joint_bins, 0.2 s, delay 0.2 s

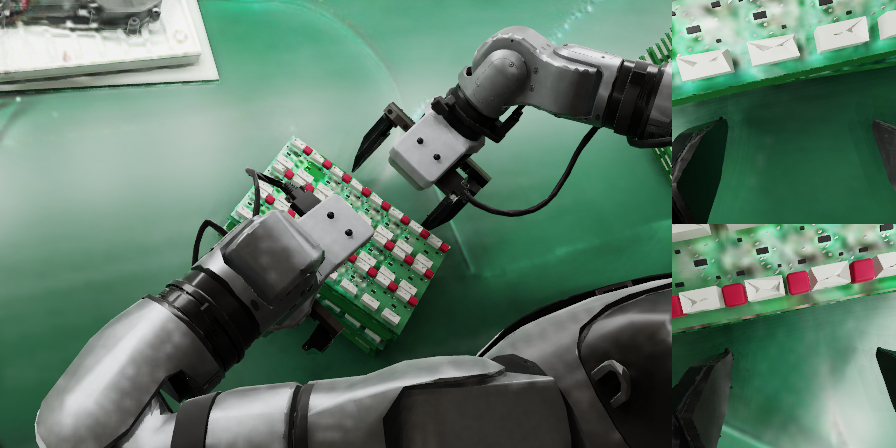R joints -68 -41 76 20 13 1 61, 263 -62 23, -19 36 -91, 87 48 2, 80. L joints -32 59 -41 -38 -55 74 -1, 179 87 22, 14 -38 -92, -89 -45 5, 80. Camera -30 373 724, 33 -44 -84, -33 -88 33

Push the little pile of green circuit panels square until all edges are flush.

127 133 129 133 126 125 129 253 128 121 130 131 115 133 145 255
